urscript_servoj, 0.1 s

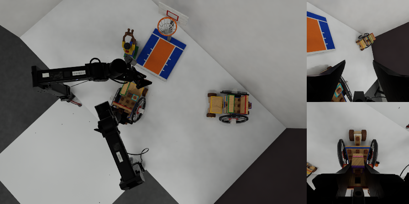R joints 69 90 91 -76 17 -135, 171 -17 175, 30 12 -94, -37 93 0, 31. L joints -36 90 84 -23 11 -51, 372 -8 266, 56 -66 -49, -12 -66 74, 75. Camera 244 -179 1233, 8 7 -99, 71 -70 0
servoj([1.1986, 1.5745, 1.5832, -1.3271, 0.2918, -2.3531]) # right
rq_move(164) # right
servoj([-0.6311, 1.5735, 1.4652, -0.3961, 0.1973, -0.8942]) # left
rq_move(37) # left

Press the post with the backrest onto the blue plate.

servoj([1.1912, 1.5699, 1.5241, -1.2739, 0.2906, -2.3617]) # right
rq_move(255) # right
rq_move(34) # left
